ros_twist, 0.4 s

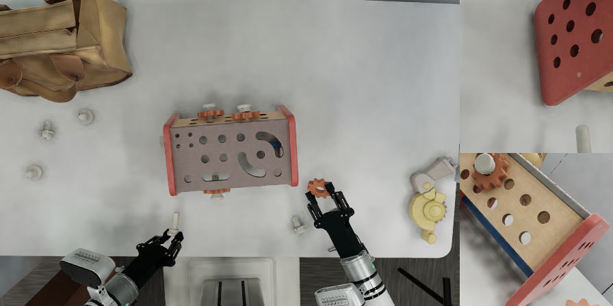R 301 -186 77, 87 43 -26, 48 -58 66, 48. L 210 127 86, 36 -48 -80, -4 -86 50, 25. Camera 489 4 858, -13 0 -99, 0 -100 0

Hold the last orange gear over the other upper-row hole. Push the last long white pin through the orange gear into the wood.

right_twist: {linear: {x: -0.036, y: 0.072, z: 0.026}, angular: {x: -0.41, y: -0.29, z: 0.50}}
right_gripper: {position: 0.038}
left_twist: {linear: {x: 0.020, y: -0.095, z: 0.028}, angular: {x: -0.36, y: 0.08, z: 0.13}}
left_gripper: {position: 0.012}
